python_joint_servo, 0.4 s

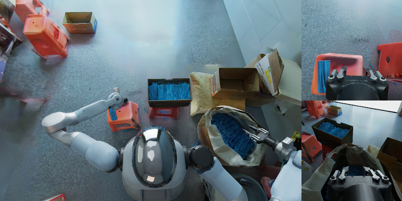R joints -153 49 114 91 52 1 -76, 153 -589 699, 62 39 -68, 53 -85 0, 41. L joints -16 -29 72 -113 -136 16 -60, 423 237 462, 26 1 -96, 13 -99 3, 46. Camera 46 3 1677, 30 1 -95, -2 -100 -1
right.servo_j([-2.665, 0.858, 1.992, 1.590, 0.905, 0.016, -1.321])
right.gripper.move(0.041)
left.servo_j([-0.281, -0.509, 1.264, -1.972, -2.376, 0.282, -1.051])
left.gripper.move(0.046)

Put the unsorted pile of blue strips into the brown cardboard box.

right.gripper.move(0.042)
left.servo_j([-0.167, -0.411, 1.255, -1.937, -2.259, 0.292, -0.948])
left.gripper.move(0.047)
